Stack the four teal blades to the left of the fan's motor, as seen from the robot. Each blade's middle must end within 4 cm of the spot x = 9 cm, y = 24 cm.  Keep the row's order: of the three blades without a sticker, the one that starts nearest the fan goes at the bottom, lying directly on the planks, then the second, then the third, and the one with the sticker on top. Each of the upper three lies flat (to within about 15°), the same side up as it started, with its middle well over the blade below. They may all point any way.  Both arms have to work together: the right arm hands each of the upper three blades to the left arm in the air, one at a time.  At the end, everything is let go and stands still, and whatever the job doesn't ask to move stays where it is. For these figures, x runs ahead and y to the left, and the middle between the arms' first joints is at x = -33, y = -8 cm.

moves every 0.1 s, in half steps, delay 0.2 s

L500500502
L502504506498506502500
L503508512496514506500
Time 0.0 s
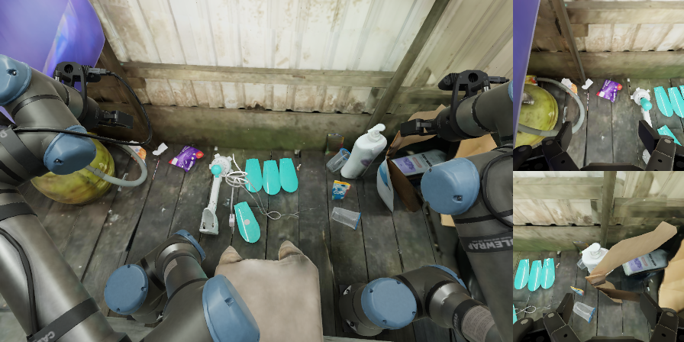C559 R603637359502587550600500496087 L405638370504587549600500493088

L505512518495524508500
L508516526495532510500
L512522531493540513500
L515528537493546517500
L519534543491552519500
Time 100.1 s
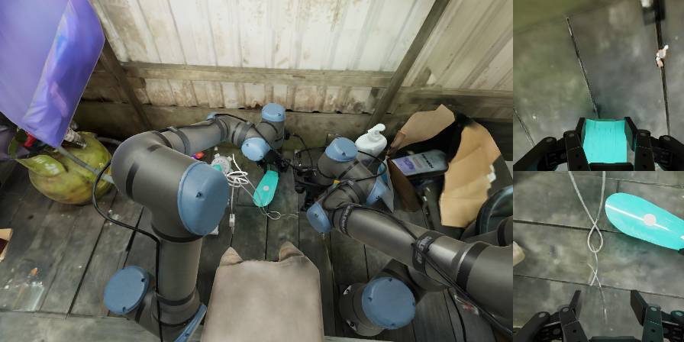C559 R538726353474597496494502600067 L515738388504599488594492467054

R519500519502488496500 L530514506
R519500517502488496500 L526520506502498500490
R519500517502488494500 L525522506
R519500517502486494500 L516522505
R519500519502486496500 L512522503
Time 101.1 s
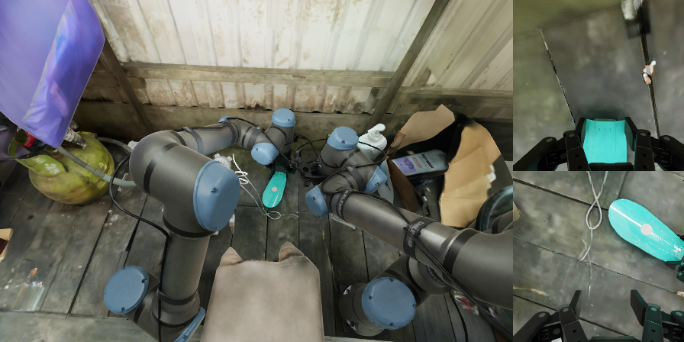C559 R547726360482598494475501597067 L523744391505599491594492467054

R513500513502490496500 L500506498
R513500511500492496500 L500504500500498500514
R511500509500492498500 L500504500500498500513
R511498511502490498500 L500502498500498500513
R509498509502492498500
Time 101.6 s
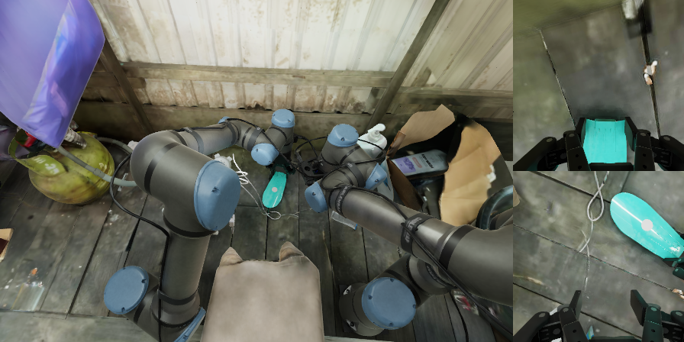C559 R549726362485599494468501595067 L523744391505599491594492467059

R507498510502494498500 L500498498
R507500508500494498500 L500496500
R507500508502494498500 L500494500
R509500507502494498500 L500492500
R507498508 L500490500
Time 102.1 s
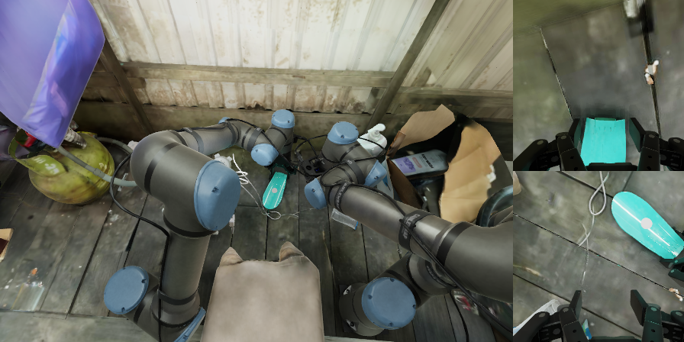C559 R551726364487599494462501593067 L523745390505599491594492468067

R504498506500496498500 L500490502
R504498506 L500490502500498500500
R504500504500496498500 L500490502
R502500504 L500490502500496500500
R502500504502496498500 L500488502
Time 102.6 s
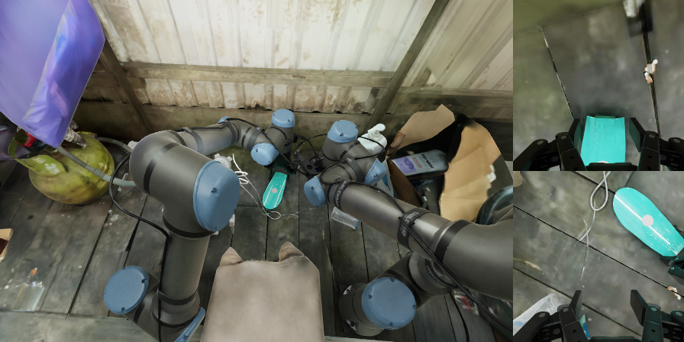C559 R552726365489599494460501592067 L523744390505599490595493468067

R502500504 L498488502
R504498504502496498500 L498488502502498500500
R502498504500496500500 L498490502
R502498506 L498492502502496502500
R502498506500496500500 L498492502
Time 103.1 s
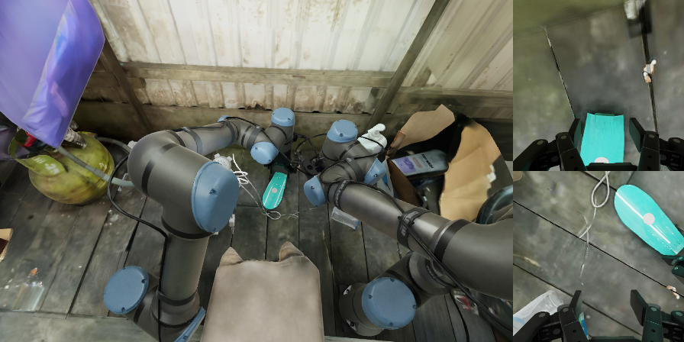C559 R553726366490599495457501590067 L523742390505599491595493470067

R504500504 L498490500500496500500
R504500504502496498500 L500488500
R502500504 L500490502
L498496502
L498496502
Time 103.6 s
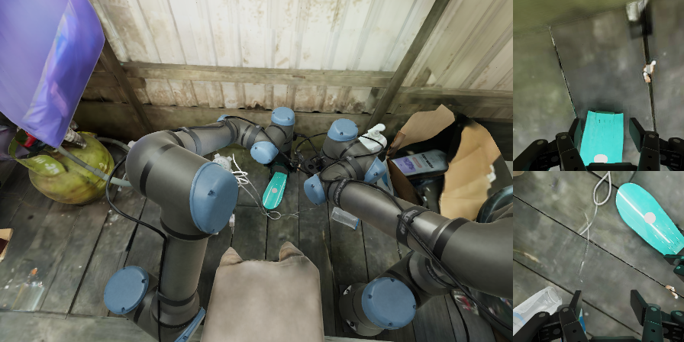C559 R554726367491599495455500589067 L522741390505599491596493472067

L500496502
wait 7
R498500498500498500500 L494490498500496502500
R496500498500496500500 L490480497500492502500
R494502498500492500500 L484472495502486504500
R494502498502492498500 L482474495502484504500
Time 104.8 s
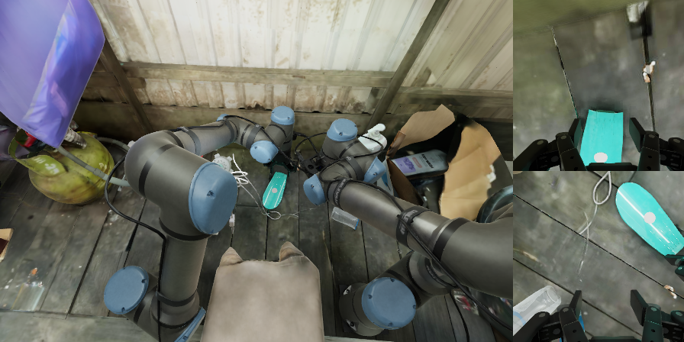C559 R553726367491599495454500589067 L522739390505600491596493473067

R492504499502490498500 L479476493500480504500
R492504499502490498500 L479478493500478504500
R492504497502486500500 L479478493500476506520
R490506497502486498500 L481478493500476506520
R488506497502484498500 L479476493500476506519
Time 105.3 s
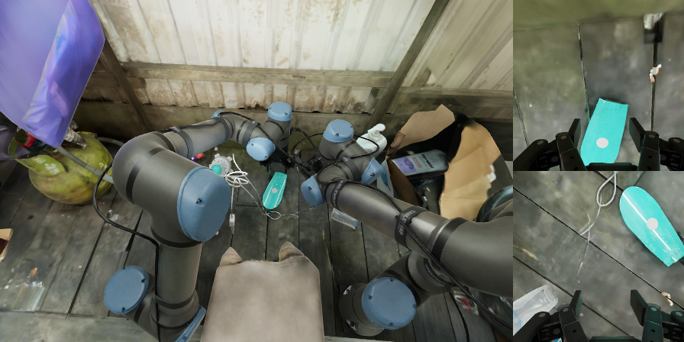C559 R551726367492600496448500585067 L518733389503600493599496487068

R486506497502484498500 L480476495500474504506
R482506499502480498500 L477478494500474506500
R478508500504476498500 L477480494500474504500
R476510502504476498500 L477480492500476506500
R474510504504476498500 L477480494500474504500
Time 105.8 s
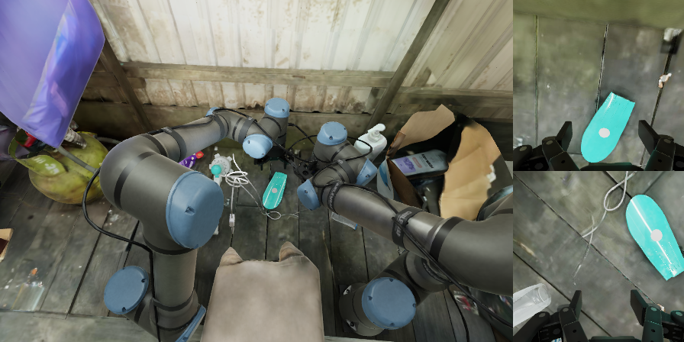C559 R548727367494600497436499577067 L514728388501600494600500507087

R476510506502478498500 L477480494500474506500
R476508508502480498500 L475480494500474504500
R477506512502482498500 L474482494500476504500
R477508512502484498500 L474482494500476504500
R479506514502484498500 L474482494500476504500
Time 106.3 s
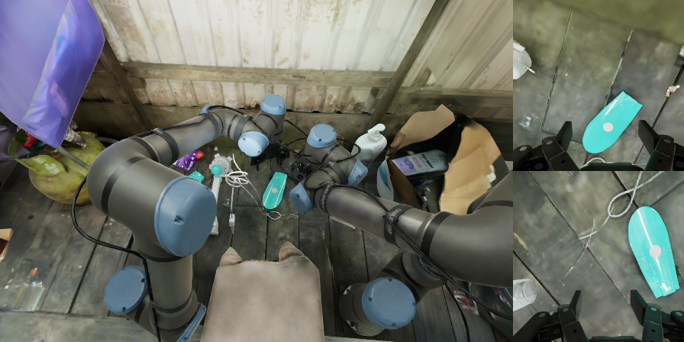C559 R542729368496600498423498564067 L508722387498600494596503529087

R479506514500486498500 L472484494500474504500
R479506516500488498500 L472486494502474504500
R479506516500490498500 L472488494502474504500
R481506517500490500500 L472488494500474502500
R481506517500490500500 L470490498500474502500
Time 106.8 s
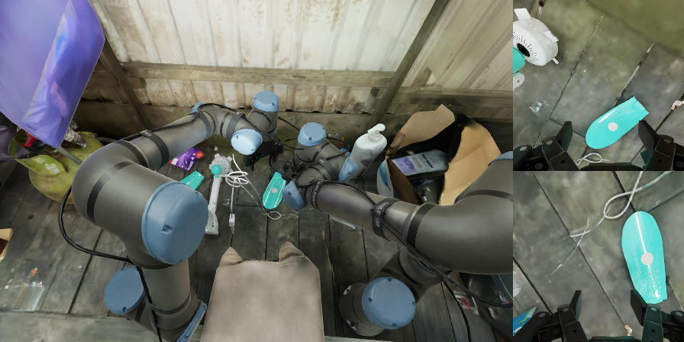C559 R537730371498600498417499556067 L503718386497600494589505546087

R481506517500492500500 L468492496500474502500
R481506517502494498500 L468494496502474502500
R481504519502494498500 L468494498502474502500
R481506519500492500500 L470496498502474502500
R481506519500492500500 L468498500500474502500
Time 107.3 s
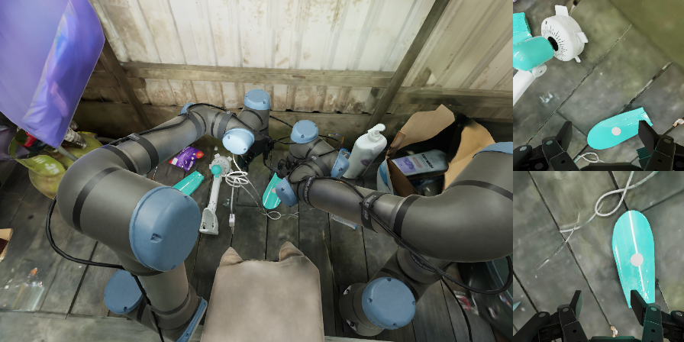C559 R533732375498600499414499550067 L496716385497600495577506563087

R481506517500492500500 L466500498502474500500
R483506519500494498500 L466500500502472500500
R483504517500494500500 L470500500502472500500
R489504513 L480500501500482502500
R491504511500496500500 L482500499500484502500
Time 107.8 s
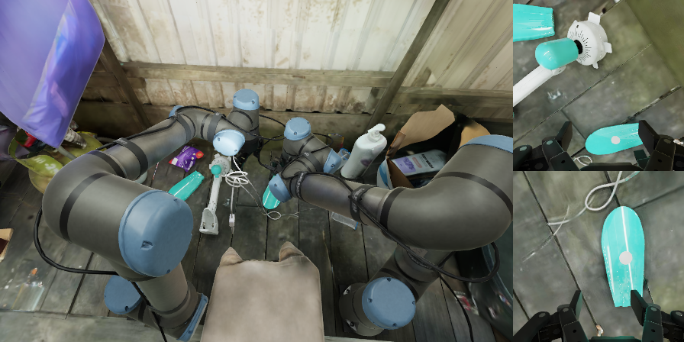C559 R529733380499600499411499545067 L489715385497600496562505578087

R489504511500494498500 L482500499502484502500
R489504511 L478500500502480500500
R491502511 L480500501502482500500
R491502511500496500500 L482500501500482500500
R491504511 L484500501500482502500
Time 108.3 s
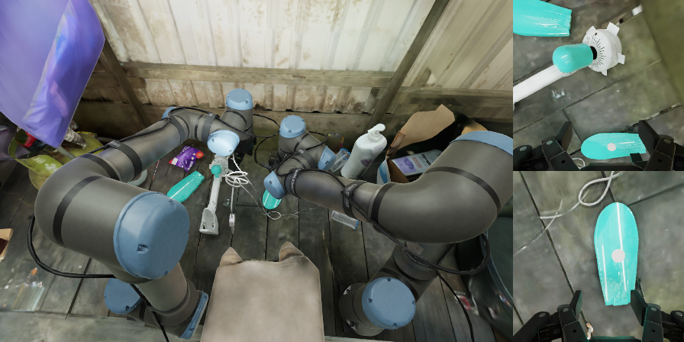C559 R526733382499600499409500542067 L485715386497600496550504586087

R493504509 L486502499500484500500
R492502507500498500500 L486502499502486500500
R494502506 L486500499502486500500
R494502506500496498500 L488500501502488502500
R494504506 L488500499500488502500
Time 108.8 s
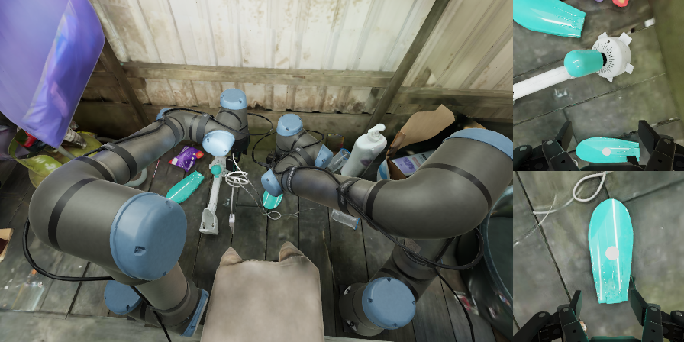C559 R524734384499600500408500539067 L482714386498600497539504592087

R494502504 L490500499500490502500
R496502504500498500500 L490500499500490500500
R498500504 L494502498500492500500
R498502504 L494502498500492500500
R498502504 L496500500500494502500
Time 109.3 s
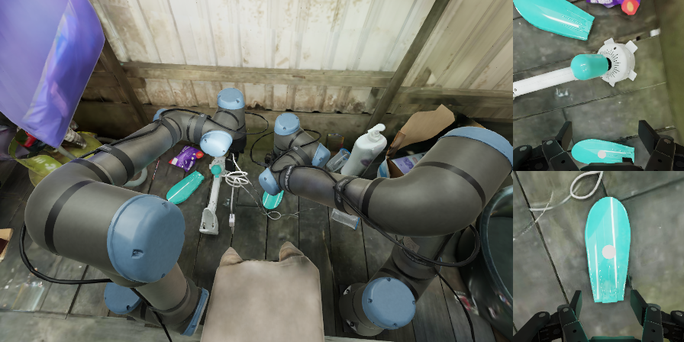C559 R523734386500600500407500538067 L479714386498600498531503595087

R498502504500498500500 L494500500500494502500
R498502504 L492500501500494502500
R498502502 L494500500500492500500
R498502504 L494500498500492500500
R498500504 L494500498500492500500
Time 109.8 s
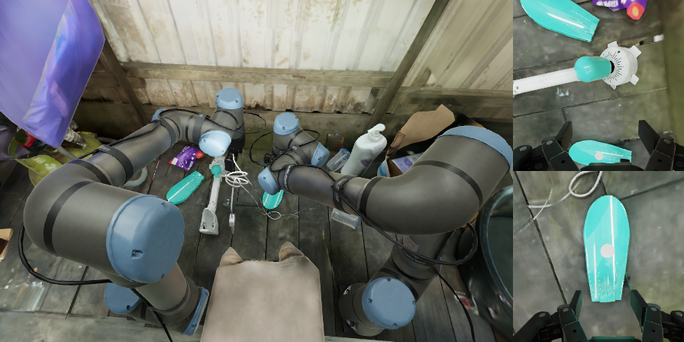C559 R522734386500600500407500536067 L478713387497600498526503597087

R496500504500498500500 L494500498500492500500
R498502502 L494500500500492500500
R498502502 L494500498500494500500
R498502504 L494500498500494502500
L496500498
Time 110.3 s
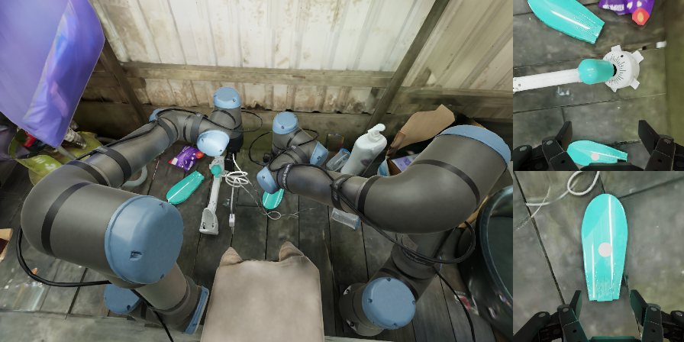C559 R521734387500600500406500535067 L477713387497600498519503598087

hold
hold
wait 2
R504508504500500498500
R507516508502500496500
R509522511502502494500
